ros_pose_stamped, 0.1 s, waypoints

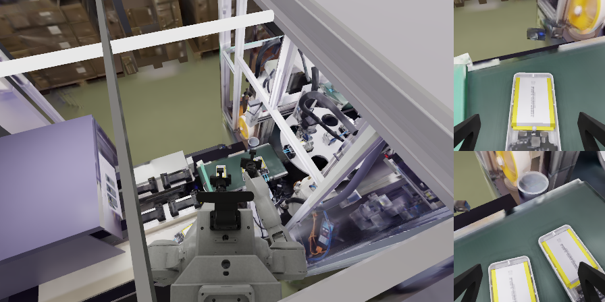R 667 -164 292, 78 -11 -61, -14 -99 0, 89. L 573 42 260, 87 6 -49, 7 -100 0, 89. Camera -107 -3 1599, 54 0 -84, 1 -100 0
right_pose: {position: {x: 0.6670, y: -0.1640, z: 0.2923}, orientation: {x: 0.896, y: -0.062, z: 0.438, w: 0.031}}
right_gripper: {position: 0.0886}
left_pose: {position: {x: 0.5726, y: 0.0418, z: 0.2600}, orientation: {x: -0.863, y: -0.028, z: -0.505, w: 0.018}}
left_gripper: {position: 0.0889}

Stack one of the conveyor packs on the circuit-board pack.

right_pose: {position: {x: 0.6677, y: -0.1700, z: 0.2913}, orientation: {x: 0.899, y: -0.059, z: 0.433, w: 0.033}}
right_gripper: {position: 0.0900}
left_pose: {position: {x: 0.5715, y: 0.0420, z: 0.2574}, orientation: {x: -0.866, y: -0.025, z: -0.500, w: 0.018}}
left_gripper: {position: 0.0898}
